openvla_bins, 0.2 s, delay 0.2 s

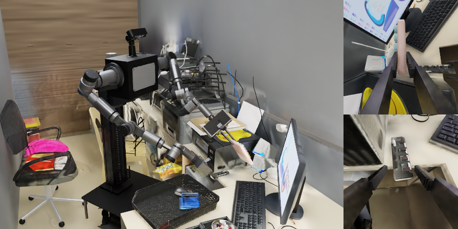R 241 343 1810, 68 58 46, 33 32 -89, 54. L 344 152 1766, 66 74 -12, -75 64 -17, 15. Camera 964, 0 -94 -34

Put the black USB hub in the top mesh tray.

129 129 129 128 128 128 150 128 128 128 128 128 128 1
